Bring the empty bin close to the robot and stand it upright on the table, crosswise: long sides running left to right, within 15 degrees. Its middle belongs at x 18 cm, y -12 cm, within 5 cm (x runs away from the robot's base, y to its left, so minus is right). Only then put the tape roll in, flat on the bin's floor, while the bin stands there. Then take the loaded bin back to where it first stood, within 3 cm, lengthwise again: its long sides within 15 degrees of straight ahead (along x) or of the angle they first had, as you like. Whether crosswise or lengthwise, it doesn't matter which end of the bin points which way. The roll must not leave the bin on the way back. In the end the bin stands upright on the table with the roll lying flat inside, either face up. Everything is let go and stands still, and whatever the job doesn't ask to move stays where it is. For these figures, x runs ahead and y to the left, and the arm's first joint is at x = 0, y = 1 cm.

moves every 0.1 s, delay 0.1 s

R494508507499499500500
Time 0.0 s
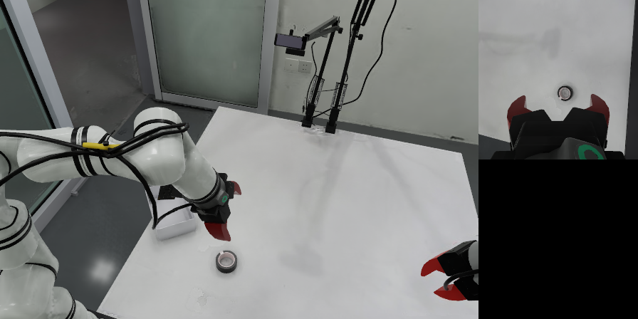C544 R500625345536590525522465591076

R489516515499498501500
R483525522496493503494
R480529525494489504494
R476534528493486506490
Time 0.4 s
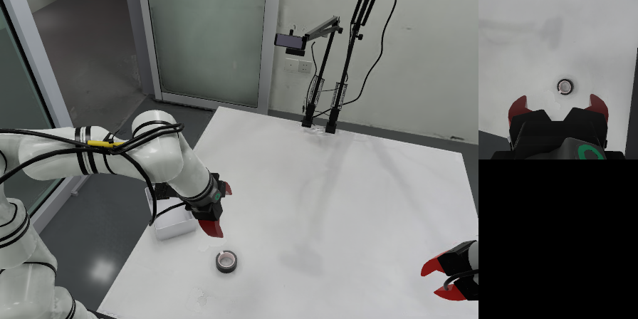C544 R495632352532592524517469594073

R475536530492485506493
R475538530491484506490
R475538530491484506494
R475538530491485507491
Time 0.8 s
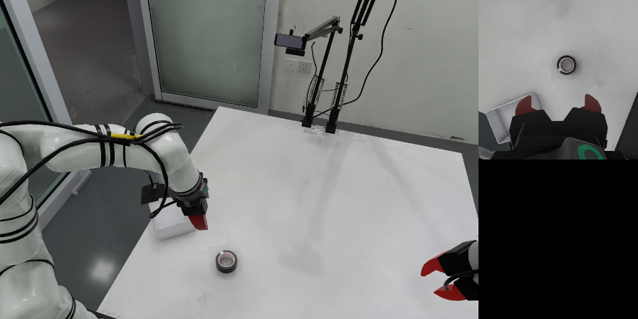C544 R485647364520596519498481598061

R476538530491485507493
R476539529491484506490
R477540529491484506494
R478540527491485506495
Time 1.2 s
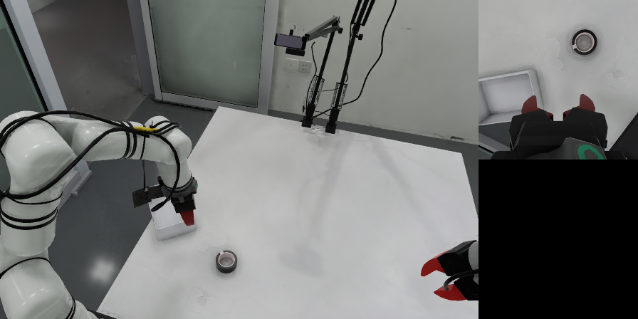C544 R475662376508599509477493597050

R479540526492485505500
R483537522494490504500
R486534518496494502500
R491528512499497501500
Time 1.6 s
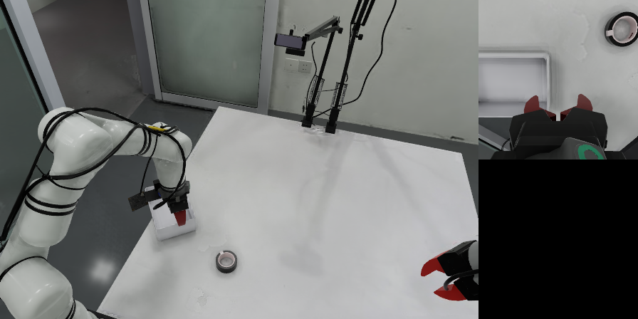C544 R468678386501600500461500592046

R494523507
R497513502
R498504500
hold
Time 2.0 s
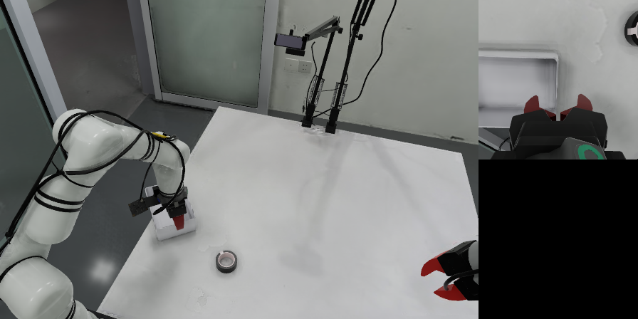C544 R466685388500600500459500591046

hold
R494509500500503500500
R489518499500505500500
R491524498
R496526499
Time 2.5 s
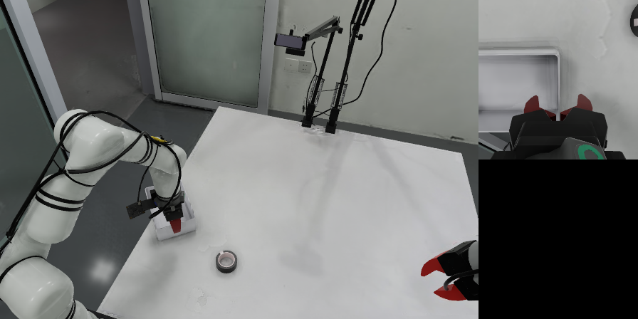C544 R463690388500600500463500593046

R498522499499500500486
R498516499499500500486
R499508500500500500460
R500503500500500500467
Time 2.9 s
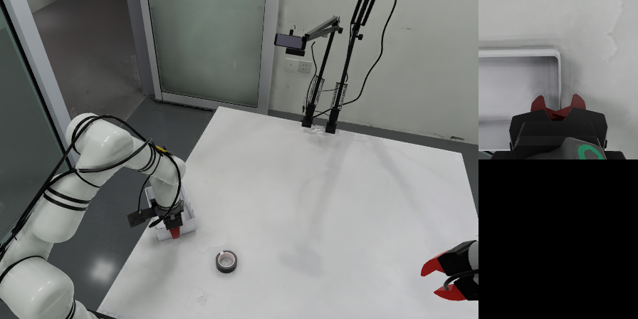C544 R463697388500600500464500593027

R500500500500500500481
hold
hold
hold
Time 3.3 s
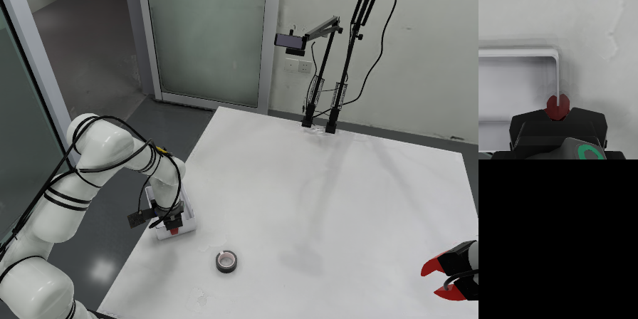C544 R463697388500600500464500593002

R500490500
R500480500
R501474501
R501473501
R501483501
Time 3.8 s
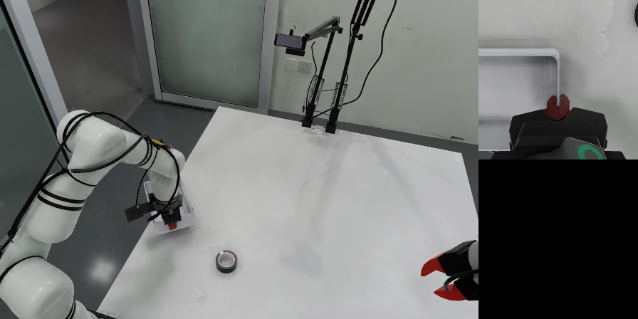C544 R462690388500600499464501593002

R502494502
hold
hold
hold
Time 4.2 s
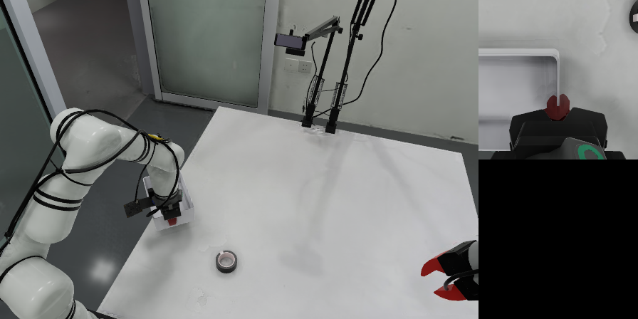C544 R463687388500600500464500593002

hold
R497500493500510500499
R492500485500521500499
R491499484500527500499
R493499486500530500499
R494500487500531500499
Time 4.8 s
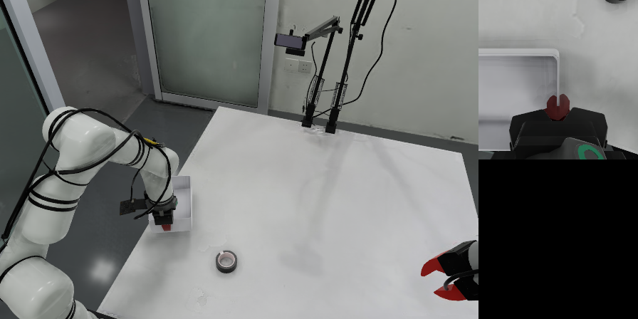C544 R460687383500600500495500600002

R493500487500532500499
R493499487500532500499
R493499487500531500499
R494500487500531500499
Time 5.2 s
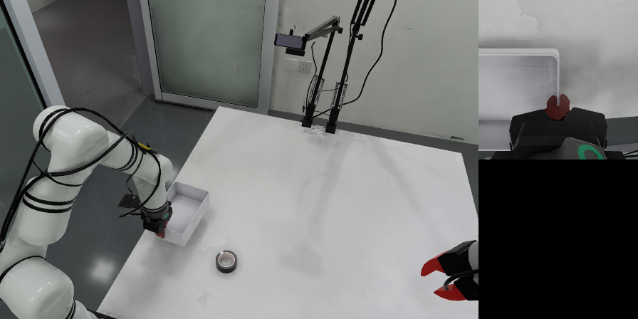C544 R457687378500600499542501591002

R493500487500532500499
R493500487500532500499
R493499488500531500499
R493499488500532500499
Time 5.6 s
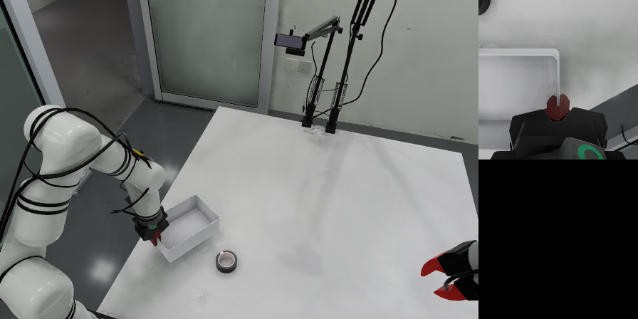C544 R454687373500600499579501561002

R493500487501532500499
R493500487501531500499
R493500487500532500499
R493501487500532500499
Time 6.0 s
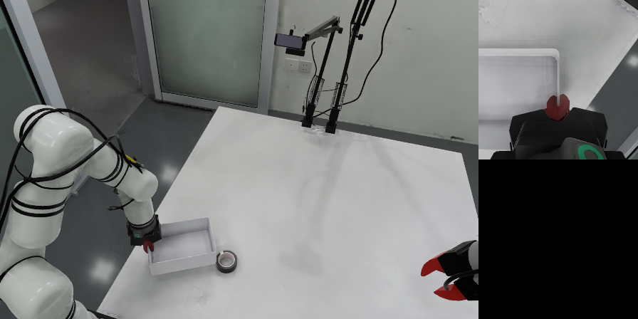C544 R452687368500600500598500518002

R493501487500531500499
R493504487500527500499
R493507486500524500499
R495505491500513500499
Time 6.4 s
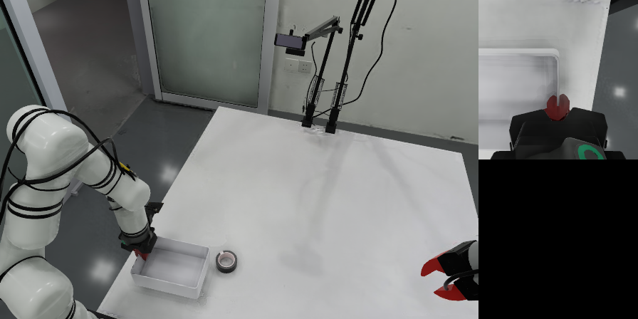C544 R449688363500600500597500475002

R498502497500503500499
hold
hold
hold
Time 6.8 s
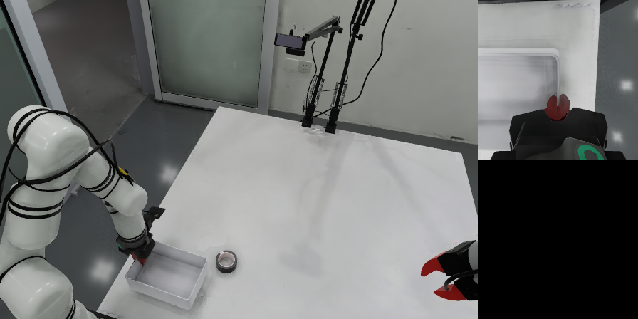C544 R448689362500600501595500468002

R499504499
R499508499
R499510499
R499510500
R499510500
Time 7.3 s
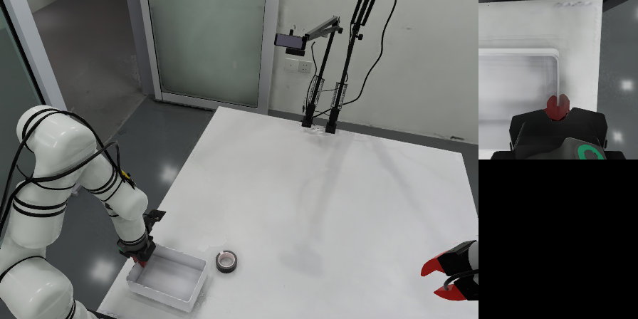C544 R448692362500600501595500468002

R499510500
R499510499
R499510499
R499507499499500501529
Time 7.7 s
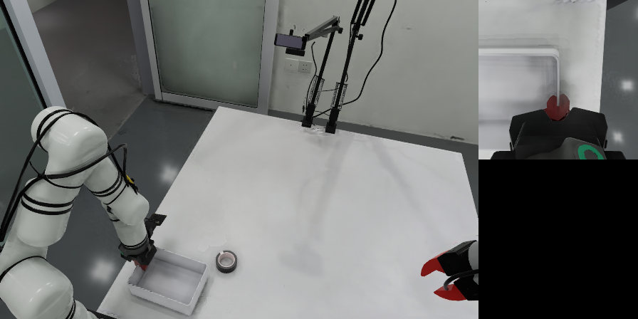C544 R448696362500600501595500468002

R500503500499500501529
R501500501500500500521
hold
hold
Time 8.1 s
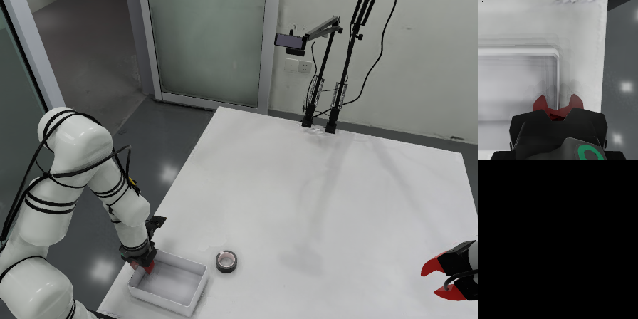C544 R448697361499600500595501468030

hold
R500488500
R500476500
R514474503
R528476506
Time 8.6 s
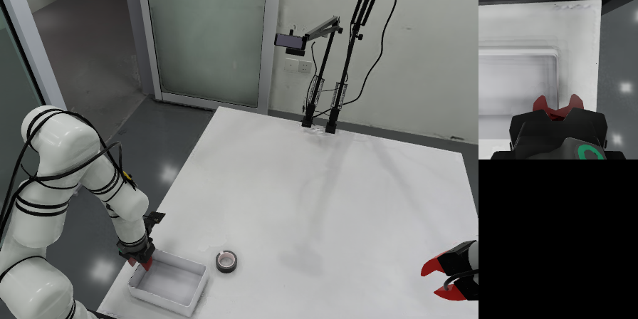C544 R449692361499600499595501468030

R541486508
R549495508
R552500507500500500520
R552500508500500500520
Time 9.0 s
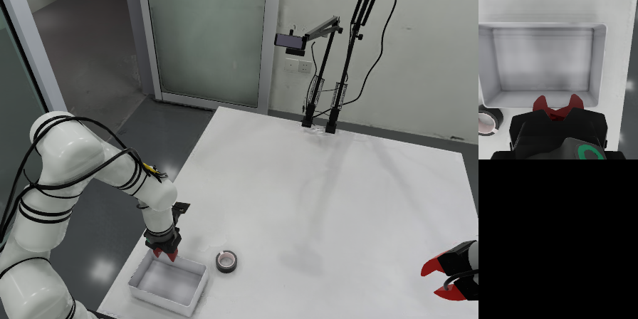C544 R466687364499600500595501468034

R551501508500500500528
R549501508500500500518
R543501506500500500520
R538501505500500500512
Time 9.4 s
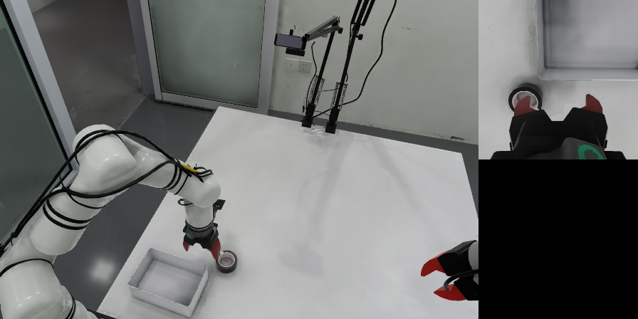C544 R486687367499600500595501468067

R530501504500500500507
R524501504
R513501502
R504500501
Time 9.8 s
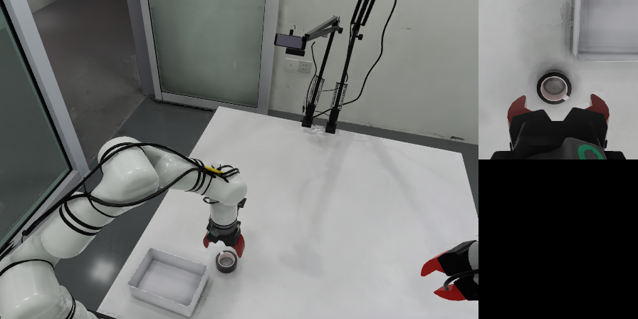C544 R497687369499600500595501468076

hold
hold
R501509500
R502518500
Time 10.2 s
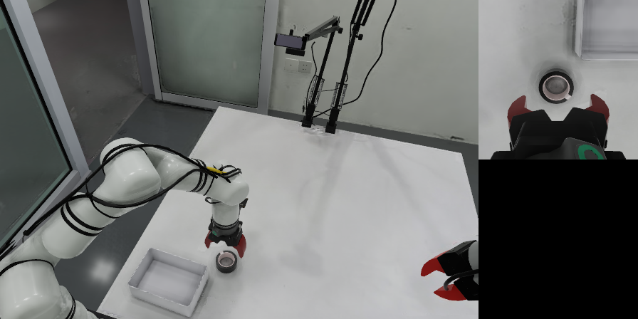C544 R498687369499600500595501468076

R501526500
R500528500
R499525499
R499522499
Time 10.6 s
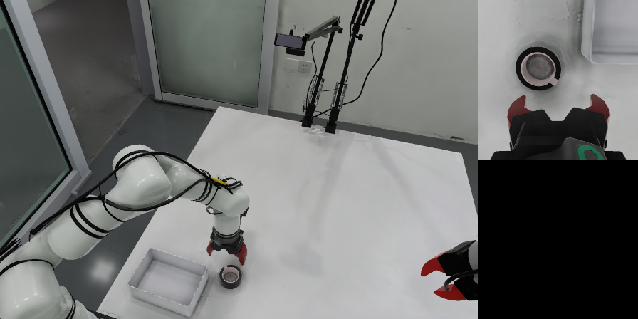C544 R499697369500600500595500468076

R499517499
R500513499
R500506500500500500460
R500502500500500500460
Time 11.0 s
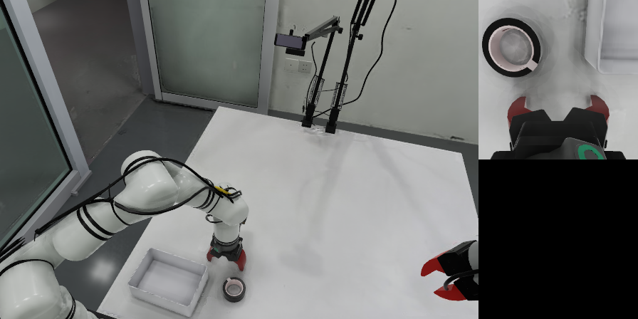C544 R498703369499600500595501468070

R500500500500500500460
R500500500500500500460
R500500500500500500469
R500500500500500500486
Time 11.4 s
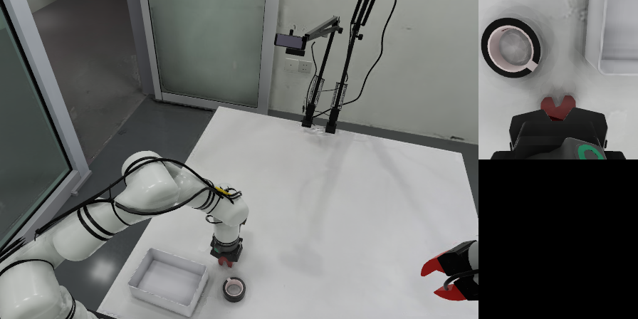C544 R498703369499600500595501468007

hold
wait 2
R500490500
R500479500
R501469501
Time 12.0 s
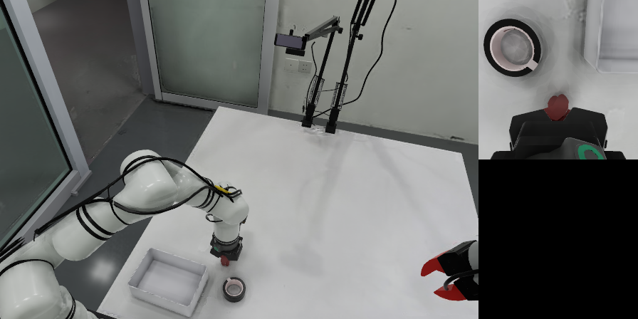C544 R498701369499600500595501468000

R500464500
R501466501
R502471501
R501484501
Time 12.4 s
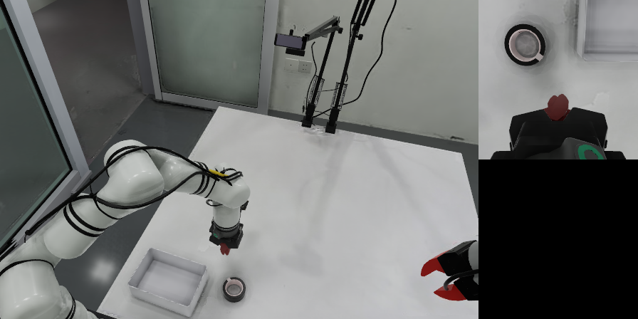C544 R498688369499600500595501468000

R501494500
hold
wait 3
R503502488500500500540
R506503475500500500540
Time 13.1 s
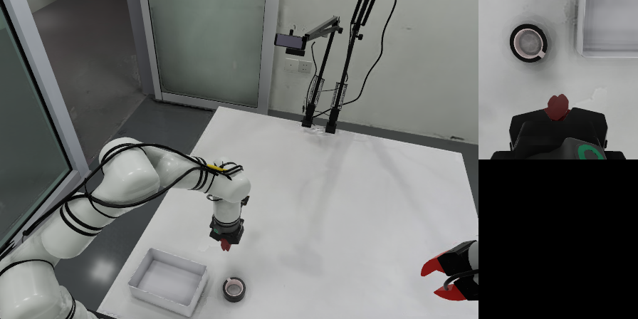C544 R499685368499600500595501469005

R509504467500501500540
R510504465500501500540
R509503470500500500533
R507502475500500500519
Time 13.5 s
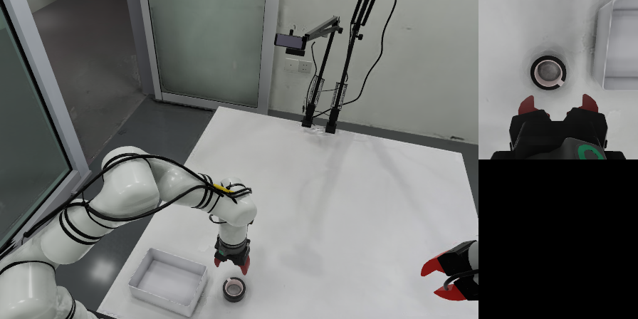C544 R502687355499600500595501468064

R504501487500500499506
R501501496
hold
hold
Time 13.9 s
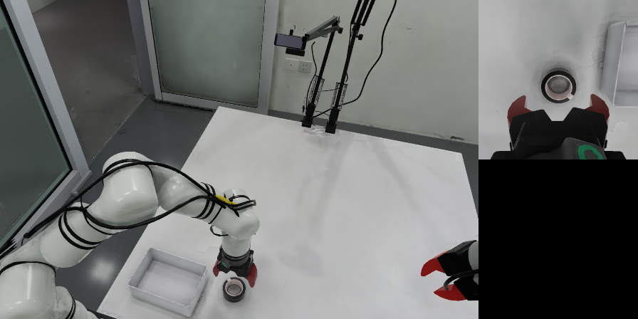C544 R504687350500600500595500468076

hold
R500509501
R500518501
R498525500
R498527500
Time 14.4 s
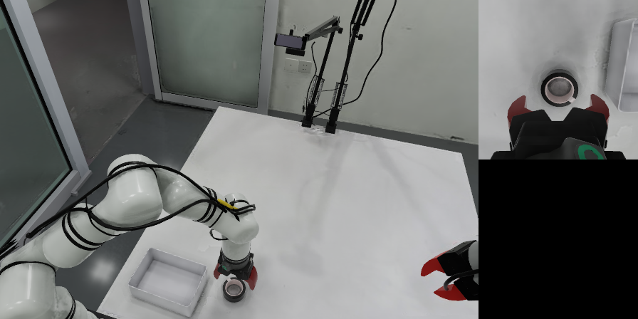C544 R504692351500600500595500468076

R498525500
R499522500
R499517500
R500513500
